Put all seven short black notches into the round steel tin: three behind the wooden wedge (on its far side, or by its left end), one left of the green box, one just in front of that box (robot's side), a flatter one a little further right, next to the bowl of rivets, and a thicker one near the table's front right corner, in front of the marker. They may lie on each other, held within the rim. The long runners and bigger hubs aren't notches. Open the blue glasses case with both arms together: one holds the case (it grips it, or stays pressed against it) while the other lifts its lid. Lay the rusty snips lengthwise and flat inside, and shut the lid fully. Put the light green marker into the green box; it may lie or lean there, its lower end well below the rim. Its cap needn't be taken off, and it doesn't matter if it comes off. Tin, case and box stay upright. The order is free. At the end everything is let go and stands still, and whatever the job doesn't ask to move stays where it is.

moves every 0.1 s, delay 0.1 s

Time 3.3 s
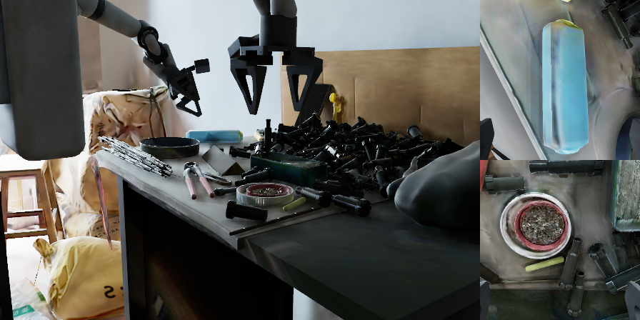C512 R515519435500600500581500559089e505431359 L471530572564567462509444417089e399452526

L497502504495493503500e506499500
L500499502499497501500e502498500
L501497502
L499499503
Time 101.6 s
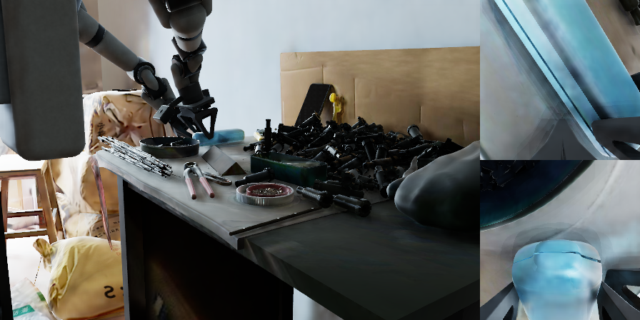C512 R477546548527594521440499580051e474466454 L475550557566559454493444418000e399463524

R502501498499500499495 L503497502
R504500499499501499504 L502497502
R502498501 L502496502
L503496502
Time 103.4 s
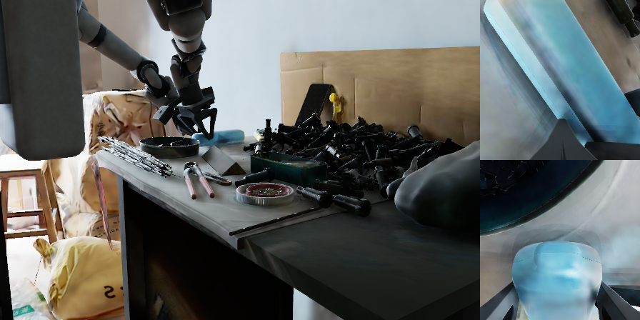C512 R478546547528594519441501581051e474467454 L478548556567558454492444418000e400464524

L499503496
L499503496
L499503496
L499502497
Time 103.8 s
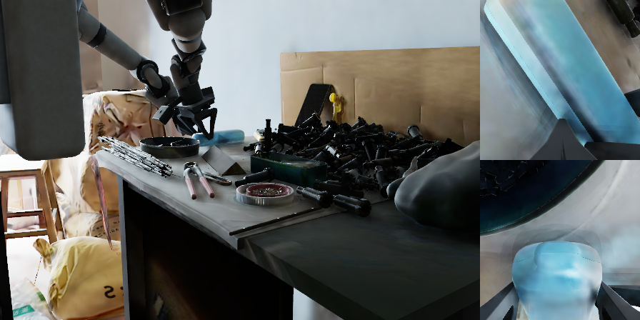C512 R478546547528594519441501581051e474467454 L478548556567558454492444417000e400463524

hold
hold
R500499501501500501500 L501500499
R500499501502501502500 L501500498501501500500
R499497503505502503500 L501500499502502499500
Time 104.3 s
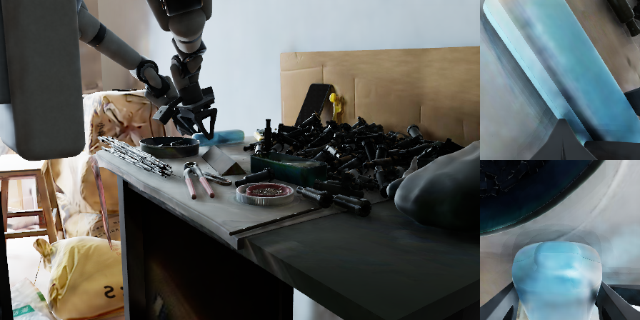C512 R478546547527594520441500581051e475468453 L478548556567558454492444417000e400463524

R499498502506503503500 L500501501503503498500
R499498502507504504500 L499502502504504497500
R498497503508505506500 L498502502504504497500
R497496503509505506500 L499502501504504497500
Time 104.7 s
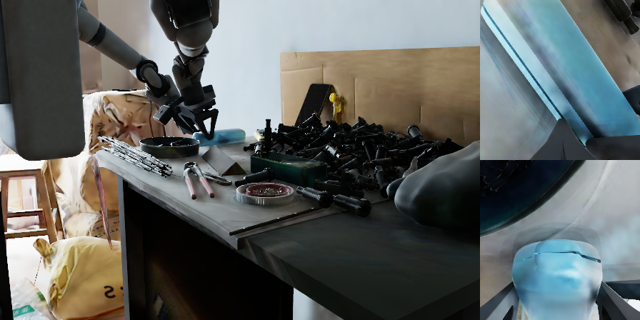C512 R478546548524594526445491583051e478474449 L478547557567559454487449415000e399463524

R497495504509504505500 L498502502504504497500
R497497504509504505500 L498501503504504497500
R498498504510505506500 L498501503504504497500
R497498503510505506500 L498501503503504497500
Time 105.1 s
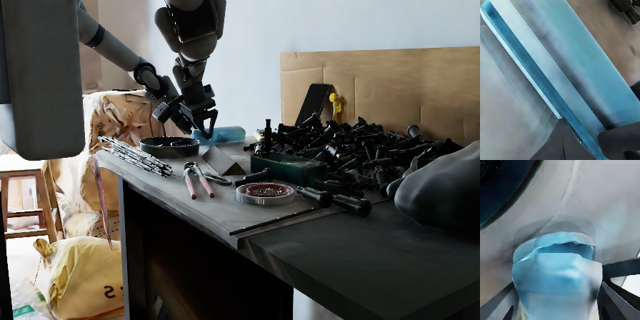C512 R477545549519592535451477584051e481479443 L478548558567559455481455413000e399464524

R497498503509504505500 L499501502503503497500
R498497503509504505500 L501501501503503497500
R497497503510504505500 L499502503503503498500
R497496503510505504500 L500502503503503497500
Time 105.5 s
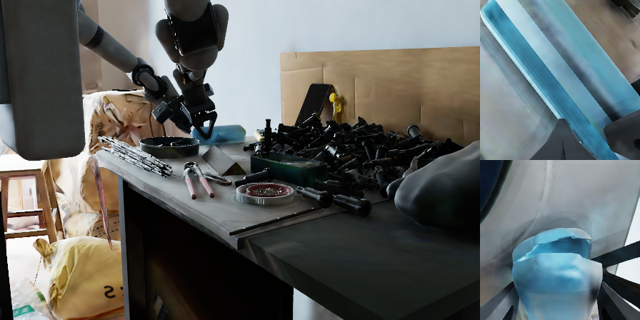C512 R477544549516588545459464584051e482485438 L477548558566559455475460412000e399464524

R497497503510505504500 L501501501503504497500
R496497503510504504500 L501501501503503497500
R497498502510504504500 L501501501503503497500
R497498501510504504500 L501502501502503497500
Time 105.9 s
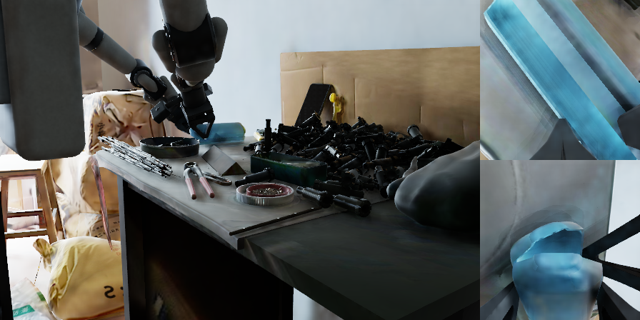C512 R476543550514582556468451581051e481489433 L477548560567560455470466411000e399465523

R497497502510504503500 L501501501502503498500
R497497502510504503500 L502501501502503497500
R496497502510504503500 L500502502503503497500
R496496502510504503500 L502501500502503497500
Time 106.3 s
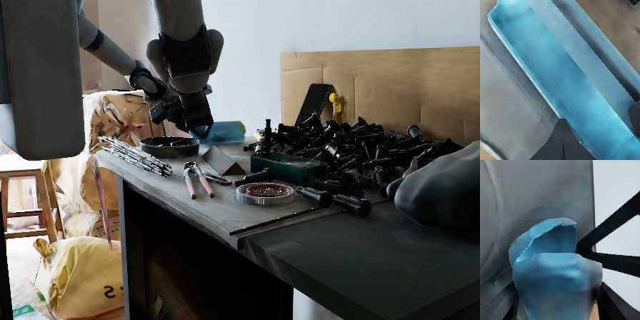C512 R475542551514575565475439575051e479494430 L477548561567559455466471411000e400466523

R496496502510504503500 L500502501502503498500
R497497501510504503500 L501501500502503498500
R497497501510504502500 L501501500502503498500
R497496502510504502500 L501501501502503498500
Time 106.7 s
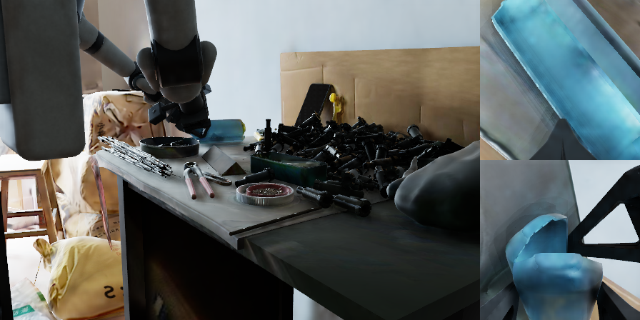C512 R475541551515566573483429568051e477497426 L477548562567560455462475411000e401467523

R496495502511504502500 L501501501502503497500
R497496501507502501500
R498498500 L501501499
R498499500
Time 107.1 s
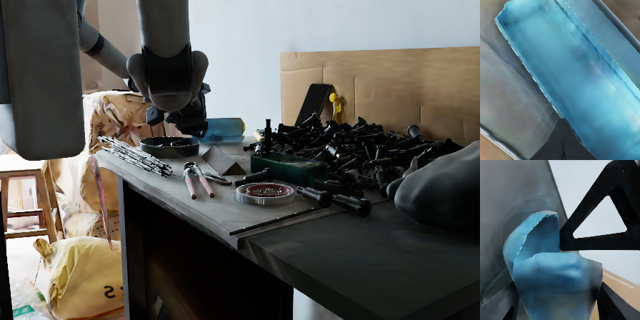C512 R474540552518559579488422561051e474500425 L476548563567559455459478411000e401468523

R498498501
R499499501
hold
hold
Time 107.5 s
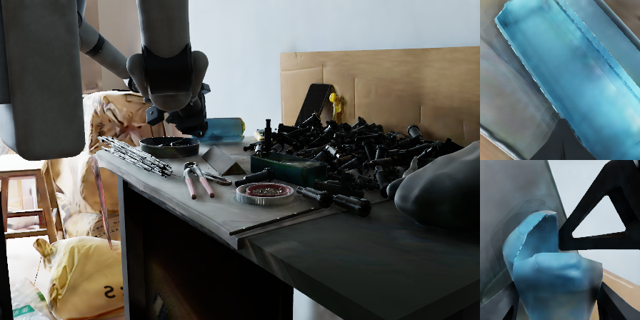C512 R474540552518558579488421561051e474500425 L477549563567559455459478411000e402469522

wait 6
L500501500
L500501502
R499501499 L500501504
R500503498 L499501506
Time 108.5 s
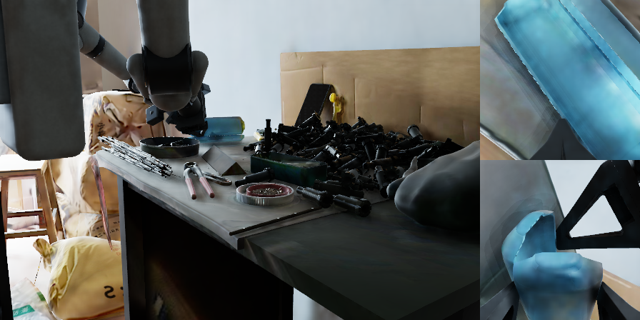C512 R474540552518558580487421560051e474500425 L477549563567559454458478412000e402469522

R500504498 L496497509
R501503498 L494493512
R502502498 L493491513
R504502499499501500514 L493487511
